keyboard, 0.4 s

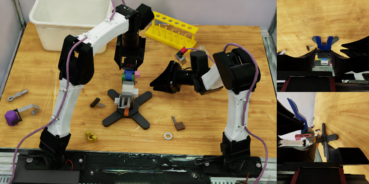R 66 1113 974, -90 29 32, 37 90 22, 29. L -36 1045 1013, -4 97 24, 99 6 -8, 54. Camera 1199, 0 77 64, 100 0 0

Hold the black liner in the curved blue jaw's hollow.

L> f2 w1 l1 x41
